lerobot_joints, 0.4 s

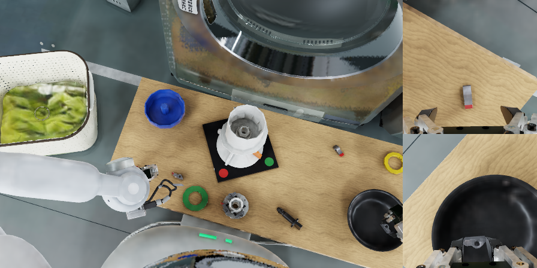R joints 47 39 -139 95 -3 4 -23, 337 -418 178, 0 0 -100, 72 70 0, 27. L joints 7 -31 78 -116 57 23 64, 307 263 173, 30 17 -94, -49 87 0, 80. Camera 105 22 1264, 31 8 -95, 26 -97 0
{"right_j1.pos": 47.2, "right_j2.pos": 38.8, "right_j3.pos": -139.3, "right_j4.pos": 95.1, "right_j5.pos": -2.9, "right_j6.pos": 4.3, "right_j7.pos": -22.7, "right_grip.pos": 28, "left_j1.pos": 7.3, "left_j2.pos": -30.6, "left_j3.pos": 78.2, "left_j4.pos": -116.4, "left_j5.pos": 57.3, "left_j6.pos": 23.3, "left_j7.pos": 64.2, "left_grip.pos": 83}

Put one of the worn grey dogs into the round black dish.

{"right_j1.pos": 42.6, "right_j2.pos": 39.8, "right_j3.pos": -137.6, "right_j4.pos": 92.0, "right_j5.pos": -2.8, "right_j6.pos": 4.4, "right_j7.pos": -20.7, "right_grip.pos": 25, "left_j1.pos": 7.3, "left_j2.pos": -30.6, "left_j3.pos": 78.2, "left_j4.pos": -116.4, "left_j5.pos": 57.3, "left_j6.pos": 23.3, "left_j7.pos": 64.2, "left_grip.pos": 84}
